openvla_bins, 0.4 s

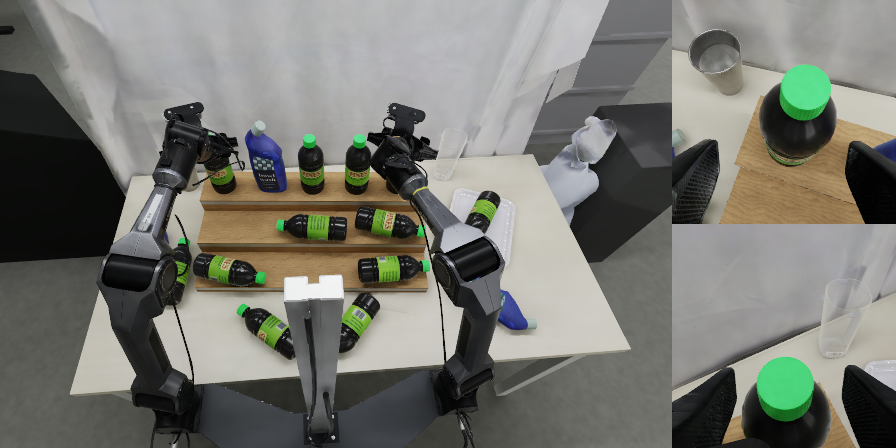R 175 -205 935, 32 -34 88, 92 33 -21, 61. L -313 -171 904, -21 -8 98, 95 -23 18, 73. Camera 976, 0 -56 -83

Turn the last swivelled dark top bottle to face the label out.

128 128 129 128 129 128 149 96 159 138 97 138 138 209
